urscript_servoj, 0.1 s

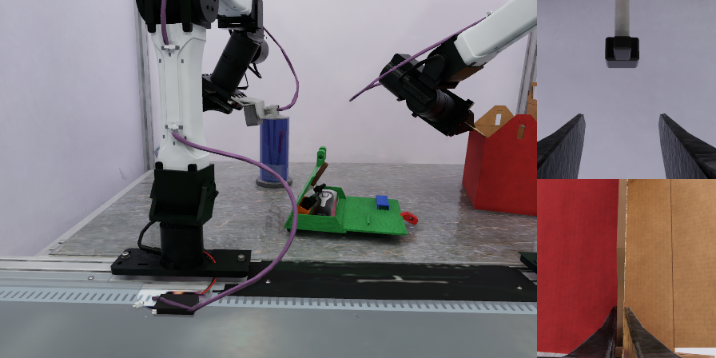R joints 41 92 58 -25 74 -4, 331 -234 183, 74 -62 -25, -14 -50 85, 2. L joints -13 91 83 -81 -30 89, 298 355 208, 11 49 -86, -98 21 -1, 43. Camera -551 157 300, 96 4 -26, 4 -100 0
servoj([0.7083, 1.6106, 1.0081, -0.4304, 1.2856, -0.0684]) # right
rq_move(248) # right
servoj([-0.2313, 1.5964, 1.4492, -1.4213, -0.5280, 1.5494]) # left
rq_move(127) # left

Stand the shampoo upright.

servoj([0.6607, 1.4809, 0.8663, -0.2512, 1.2343, -0.2192]) # right
rq_move(255) # right
rq_move(126) # left
